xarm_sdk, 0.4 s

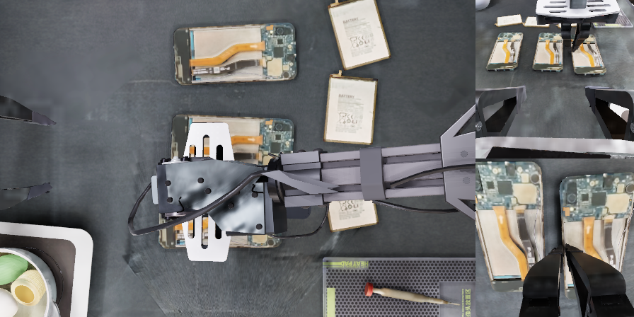R -48 19 19, -1 -17 -99, -100 2 1, 1. L -5 212 110, 0 -87 -50, -100 0 -1, 63. Camera -26 -17 865, 2 2 -100, 0 -100 -2
right.set_servo_cartesian([-48.3, 18.6, 18.8, 179.5, -9.6, -91.0])
right.set_gripper_position(17)
left.set_servo_cartesian([-5.1, 212.0, 110.4, -179.4, -60.3, -90.7])
left.set_gripper_position(846)

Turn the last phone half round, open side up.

right.set_servo_cartesian([-49.8, 14.3, 14.0, 179.6, -10.4, -91.2])
right.set_gripper_position(0)
left.set_servo_cartesian([-5.1, 211.9, 110.6, -179.4, -60.3, -90.7])
left.set_gripper_position(850)
